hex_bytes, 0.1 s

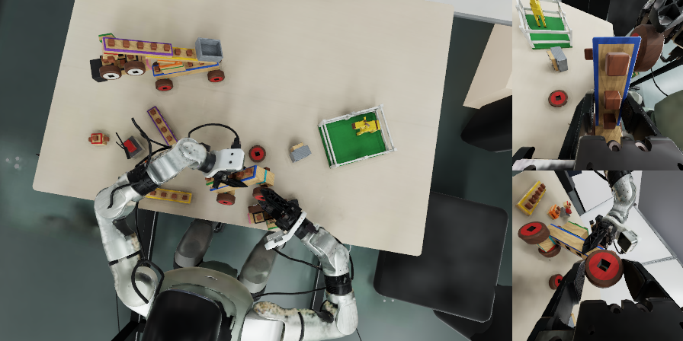R 19 727 -8, -78 8 62, 15 -94 30, 51. L -24 764 33, 76 58 -30, -14 -31 -94, 31. Camera 935, 0 100 7, 100 0 0

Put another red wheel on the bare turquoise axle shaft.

7F47FB804800800800DE4800800800800800800FFF
